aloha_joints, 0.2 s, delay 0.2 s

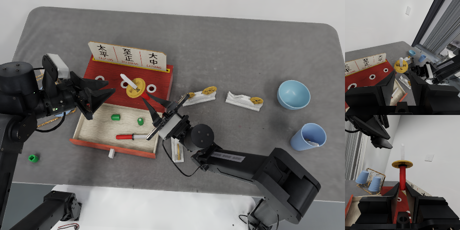R joints 51 98 39 74 -3 -19, 306 63 250, 59 77 23, 71 -63 30, 16. L joints -4 61 74 -43 47 4, 275 152 355, 53 -76 -37, -70 -64 32, 32. Camera -1 -8 876, 38 0 -92, 5 -100 2
[-0.061, 1.067, 1.290, -0.753, 0.815, 0.073, 0.35, 0.888, 1.711, 0.682, 1.297, -0.049, -0.325, 0.18]

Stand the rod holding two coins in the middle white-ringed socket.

[-0.093, 1.078, 1.277, -0.694, 0.772, 0.053, 0.37, 0.888, 1.711, 0.681, 1.297, -0.048, -0.325, 0.00]
